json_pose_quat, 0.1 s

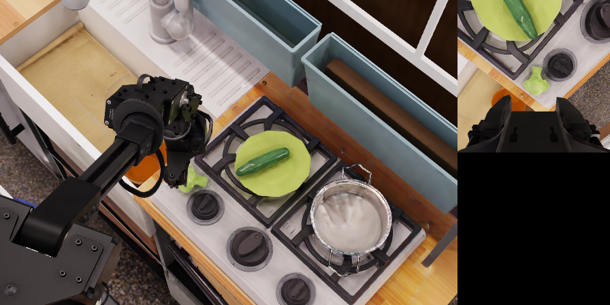R 249 124 66, 3 0 -100, -75 -67 -2, 52. Camera 39 -178 838, 30 31 -90, 72 -70 0
{"arm": {"position": [0.249, 0.124, 0.066], "rotation": [0.005, -0.913, 0.408, -0.013], "gripper": 0.052}}

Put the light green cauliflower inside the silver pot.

{"arm": {"position": [0.247, 0.125, 0.060], "rotation": [-0.003, -0.913, 0.409, -0.001]}}
